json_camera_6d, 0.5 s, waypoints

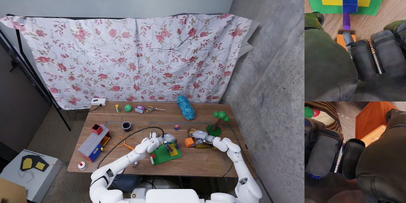R 326 338 1293, -27 67 69, 26 74 -62, 46, tips -61 -141 231, -60 -198 231, -26 -142 131, -7 -150 124, 12 -154 121. L 168 364 1219, 23 73 65, 46 -67 58, 39, tips -55 141 228, -56 190 228, -20 146 129, -1 149 124, 18 153 119. Camera 1251, 0 -66 -75
{"right": {"position": [0.326, 0.338, 1.293], "rotation": [0.927, -0.009, 0.374, 0.256, 0.745, -0.617], "gripper": 0.046, "thumb": [-0.061, -0.141, 0.231], "index": [-0.060, -0.198, 0.231], "middle": [-0.026, -0.142, 0.131], "ring": [-0.007, -0.150, 0.124], "little": [0.012, -0.154, 0.121]}, "left": {"position": [0.168, 0.364, 1.219], "rotation": [-0.856, -0.166, 0.489, 0.463, -0.667, 0.583], "gripper": 0.039, "thumb": [-0.055, 0.141, 0.228], "index": [-0.056, 0.190, 0.228], "middle": [-0.020, 0.146, 0.129], "ring": [-0.001, 0.149, 0.124], "little": [0.018, 0.153, 0.119]}}

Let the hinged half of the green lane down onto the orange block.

{"right": {"position": [0.326, 0.338, 1.293], "rotation": [0.927, -0.009, 0.375, 0.257, 0.745, -0.616], "gripper": 0.000, "thumb": [-0.061, -0.141, 0.231], "index": [-0.060, -0.198, 0.231], "middle": [-0.026, -0.142, 0.131], "ring": [-0.007, -0.150, 0.124], "little": [0.012, -0.154, 0.121]}, "left": {"position": [0.209, 0.358, 1.267], "rotation": [-0.856, -0.167, 0.489, 0.463, -0.667, 0.583], "gripper": 0.041, "thumb": [-0.055, 0.141, 0.228], "index": [-0.056, 0.189, 0.228], "middle": [-0.020, 0.146, 0.129], "ring": [-0.001, 0.149, 0.124], "little": [0.018, 0.153, 0.119]}}
